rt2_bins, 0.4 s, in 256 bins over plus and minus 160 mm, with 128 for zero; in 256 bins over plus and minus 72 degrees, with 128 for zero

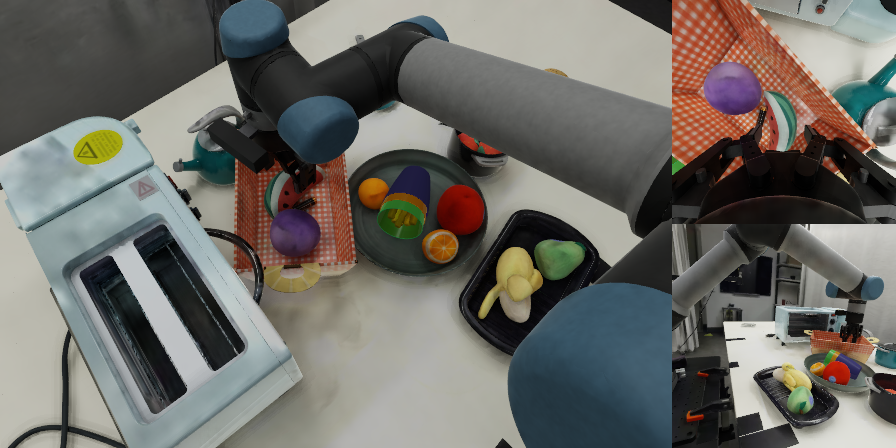R 783 51 67, -1 -1 -100, 99 16 -1, 66. Camera 410 249 677, 35 -30 -89, -65 -76 0

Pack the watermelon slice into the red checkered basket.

0 128 128 195 128 128 128 58
